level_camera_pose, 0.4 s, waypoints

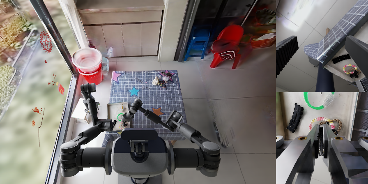R -145 1319 537, -30 95 11, 95 28 15, 6. L -412 1243 605, 1 100 -9, 75 5 65, 74. Camera 1401, -1 84 55, 100 1 0
R464830384470595511595528515006 L397811401501600491575505565074

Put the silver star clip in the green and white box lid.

R448837387462591517592539496000 L397811401501600491576505565074
